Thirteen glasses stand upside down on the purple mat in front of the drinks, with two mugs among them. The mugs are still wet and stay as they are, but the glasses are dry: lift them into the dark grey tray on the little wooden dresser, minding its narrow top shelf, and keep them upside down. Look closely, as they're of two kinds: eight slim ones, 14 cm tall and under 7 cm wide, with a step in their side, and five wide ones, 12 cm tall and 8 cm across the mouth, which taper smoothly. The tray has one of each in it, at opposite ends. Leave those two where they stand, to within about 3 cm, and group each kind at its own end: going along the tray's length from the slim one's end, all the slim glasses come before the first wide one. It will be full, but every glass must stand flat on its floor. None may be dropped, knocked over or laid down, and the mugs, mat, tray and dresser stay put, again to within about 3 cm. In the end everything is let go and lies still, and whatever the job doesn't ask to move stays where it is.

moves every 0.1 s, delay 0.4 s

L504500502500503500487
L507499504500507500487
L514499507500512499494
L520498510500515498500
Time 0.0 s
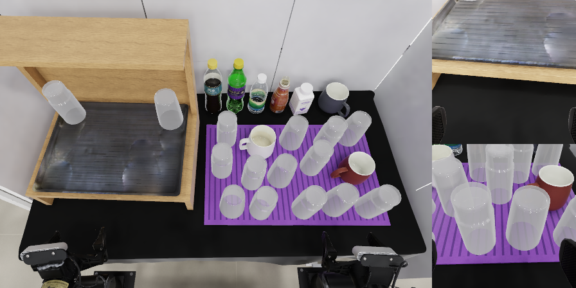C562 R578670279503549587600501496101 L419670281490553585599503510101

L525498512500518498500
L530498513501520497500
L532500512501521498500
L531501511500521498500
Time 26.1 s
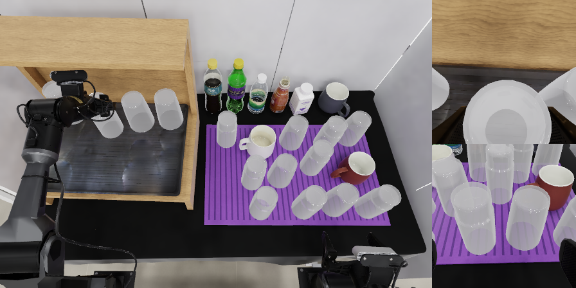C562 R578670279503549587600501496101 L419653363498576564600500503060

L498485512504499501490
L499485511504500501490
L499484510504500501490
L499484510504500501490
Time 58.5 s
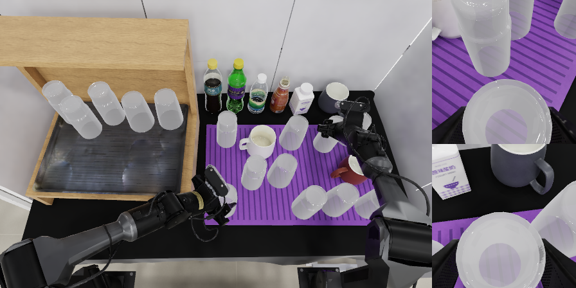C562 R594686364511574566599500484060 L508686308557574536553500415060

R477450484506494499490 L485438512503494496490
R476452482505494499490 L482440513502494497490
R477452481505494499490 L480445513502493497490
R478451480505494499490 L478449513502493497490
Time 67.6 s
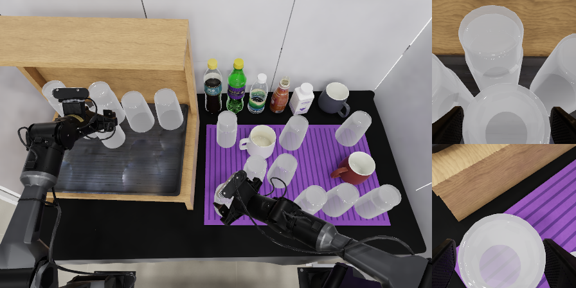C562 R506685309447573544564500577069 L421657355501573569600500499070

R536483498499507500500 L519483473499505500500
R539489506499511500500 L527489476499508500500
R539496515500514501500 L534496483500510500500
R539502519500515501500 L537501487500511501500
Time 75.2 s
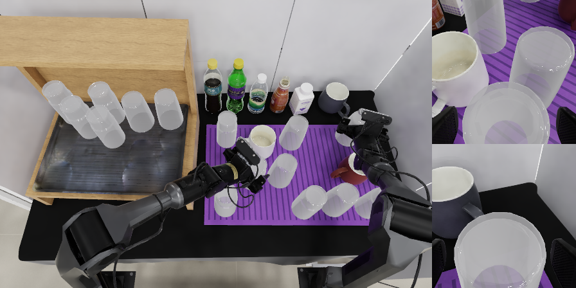C562 R617690372529544585595501467086 L530685330562564544558500418080

hold
R500500500500500500460 L500500500500500500460
R500500500500500500460 L500500500500500500460
R500500500500500500460 L500500500500500500460
R500500500500500500460 L500500500500500500460
R500500500500500500460 L500500500500500500460
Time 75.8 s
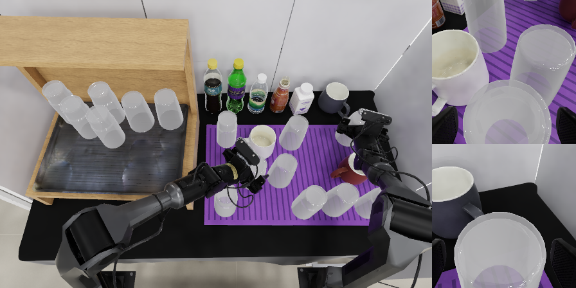C562 R617690372529544585595501467079 L530685330562565544558500418073

R500500500500500500460 L500500500500500500460
R498490499 L498491500
R495480498 L497483500
R488468496500498500490 L490473501500498500490
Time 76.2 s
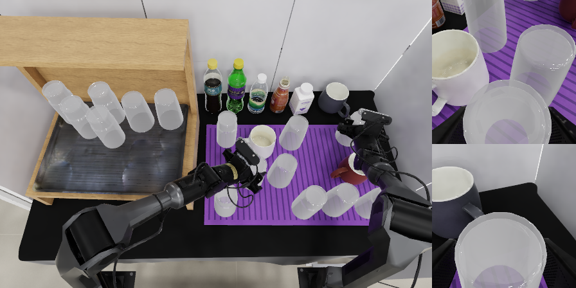C562 R617690372529544585595500467066 L530685330562565544558500418060

R482457495501496499490 L485463503
R476448495503495499490 L480456505501497498490
R473444496505494498490 L479452507503496496490
R471446495505494498490 L477452507504496496490
R471449494505494498490 L476454506504496496490
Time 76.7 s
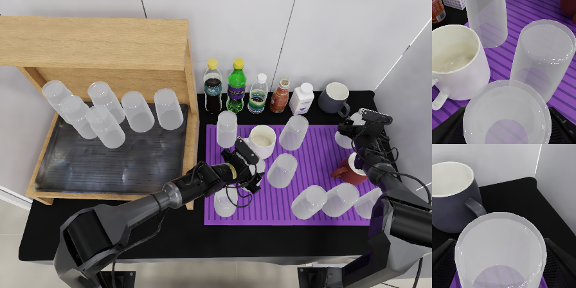C562 R616689370528549583595501467066 L528685330560568543558500419060

R470451494505493499490 L475456504504497497490
R469450494505493499490 L474458503503497497490
R469450493505493499490 L474459502503498497490
R468451493505493499490 L474460501503498497490
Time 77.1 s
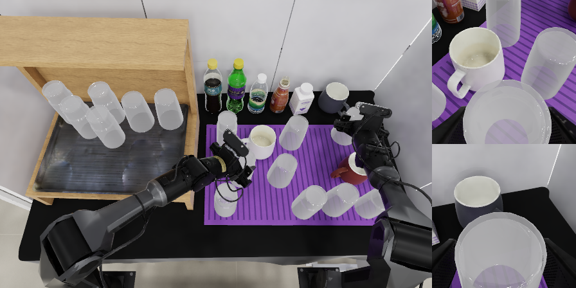C562 R607677368523549584597500474066 L520675331558568545562500421060

R467452493505492499490 L473460500503499497490
R467453493505492499490 L473460500503499497490
R465456493505491499490 L472461499503498496490
R463458493505491499490 L471462499503498496490
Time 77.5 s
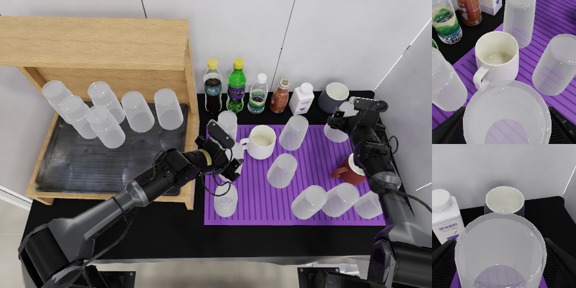C562 R597667365516549586598500482066 L511667332556568547565500424060

R460463493505490499490 L470464500503498496490
R459466493505489500490 L469467499503498497490
R459471493505489500490 L468471499503497498490
R458473494505489500490 L466474499503497498490
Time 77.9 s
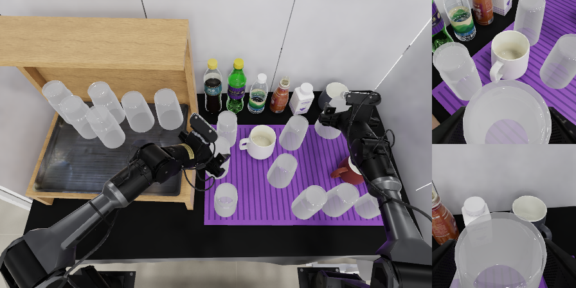C562 R585658364508549587600500491066 L501659332555568548566499425060

R456476495505489500490 L465478499503496498490
R456477495505489501490 L465482499503496498490
R457479495506489501490 L465485499503496498490
R458479495506489500490 L465486499503496498490
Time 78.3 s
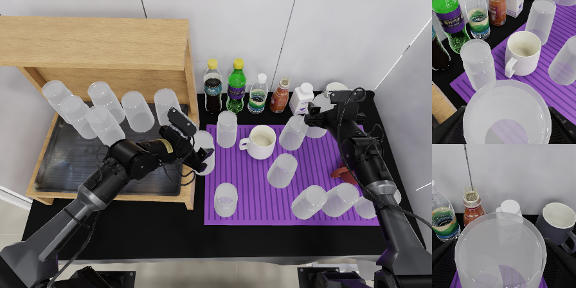C562 R572654362497549587600500504066 L490653332554567551569499428060

R458480496506489501490 L465487499502496498490
R457480496506489501490 L465487499502495498490
R457481497505489501490 L466488498503494498490
R456482498505489502490 L466489498503494498490
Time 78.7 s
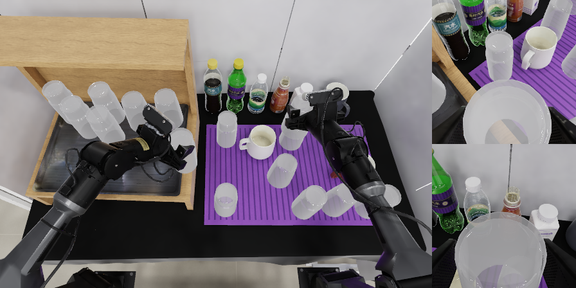C562 R557653360485549586598500517066 L478650332551567554573499432060

R457483498505489501490 L466490498503492498490
R457483497504489501490 L466490498503492498490
R456482497504489502490 L466490498503491498490
R456481496504490502490 L466490498503490499490
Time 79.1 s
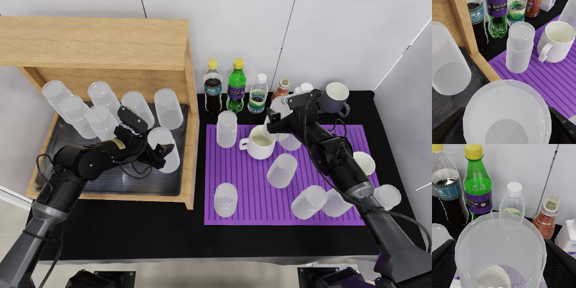C562 R542651358474548583595500530066 L465650332547567557578499437060

R456482496504490502490 L466491498503490499490
R456483496503490502490 L466491498502489499490
R457484496504491502490 L466491498502490499490
R457484495503491502490 L466491499503489499490
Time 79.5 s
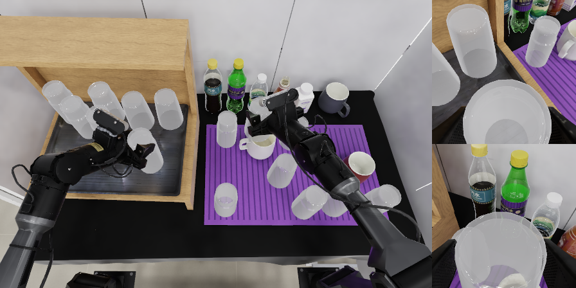C562 R528651357463548580591500542066 L453650332541567562584498446060

R456484495503491502490 L466492499503489499490
R457484496504491502490 L467492500503489499490
R457486495504491502490 L467492501503490499490
R457487495504492502490 L467492502503490499490
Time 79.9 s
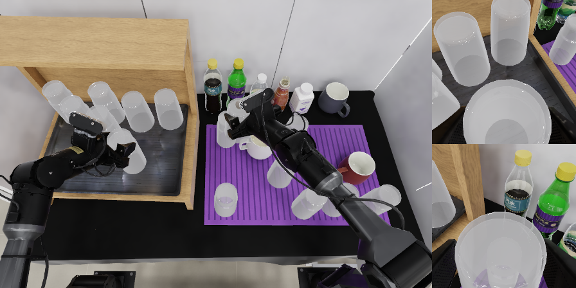C562 R513650355454548575585500552066 L441650332532567567591498458060

R457487495503492503490 L467492503503491500490
R457487495503492503490 L468492505503492500490
R458487495503493503490 L468493507502493500490
R457487495503493503490 L468493509502494499490
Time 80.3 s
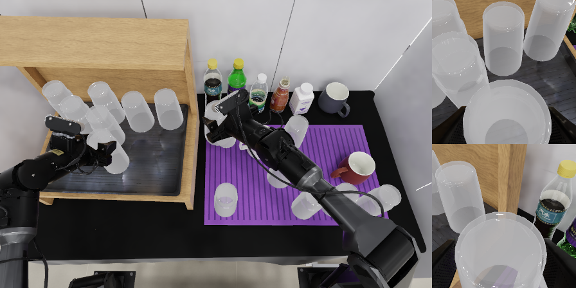C562 R498650353446548569579500561066 L428650332523567571596498471060

R457487494503493503490 L468491511502495499490
R458487494503493503490 L468490513503496500490
R458487494503493503490 L469489514503498500490
R458487495503494503490 L469490515503499500490
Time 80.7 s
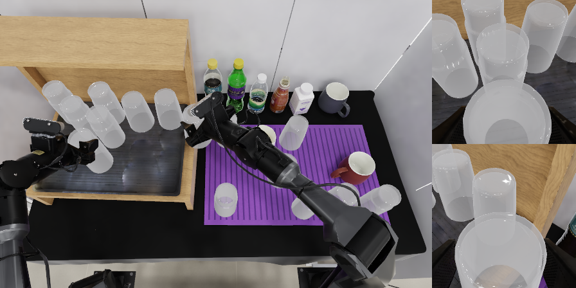C562 R483652352440548564573500568066 L416651333515567573598498481060

R458486495503494503490 L470490516503498500490
R458486494503494503490 L470490516503496500490
R461486495503495503490 L473490517503495500490
R466486496503496504490 L477490517503496500490
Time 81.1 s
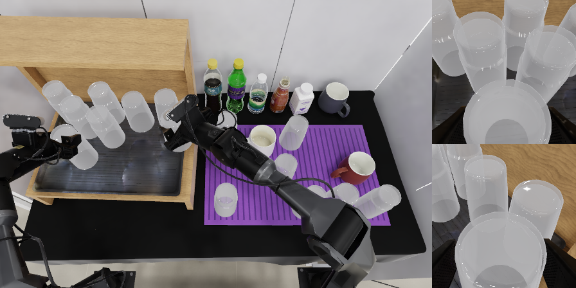C562 R469654350435548559567500574066 L404651337511567574599498487060

R473485497503496504490 L481490516504496500490
R485483498503498503490 L488489511504497501490
R488481499503499503490 L490488511504497501490
R488480499503499504490 L491488512504498501490
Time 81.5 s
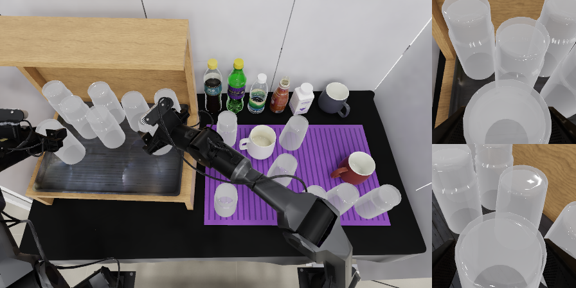C562 R454656348431548554562500579066 L394652341508567574600497491060

R488480498503499504490 L491488512504498501490
R490481498503499503490 L492489511504498501490
R491482498503499503490 L493489510504498501490
R492481499503499503490 L493488509504498501490
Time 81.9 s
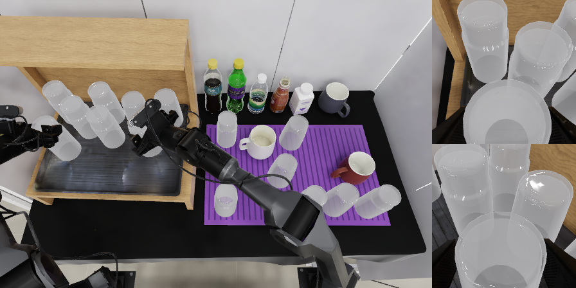C562 R448658348430548552560500580066 L390653344507567574600497494060

R492481499503499504490 L493488509504498501490
R492480499503499504490 L493488509504498501490
R495480498503499504490 L495487508504498501490
R498479497503500504490 L496487506504498501490
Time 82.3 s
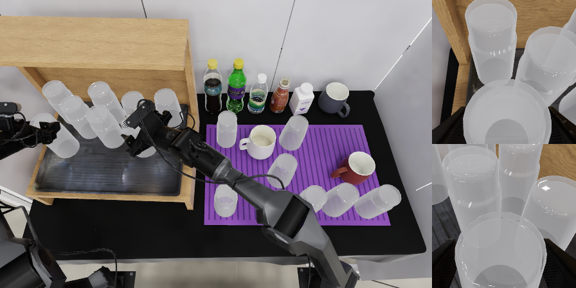C562 R444658348429548551559500581066 L388654347506567574600497495060

R500479498503500504490 L497487504504499501490
R500478498503500504490 L498487504504499501490
R500478498503500504490 L498487504504499501490
R501478498503500504490 L498487504504499501490
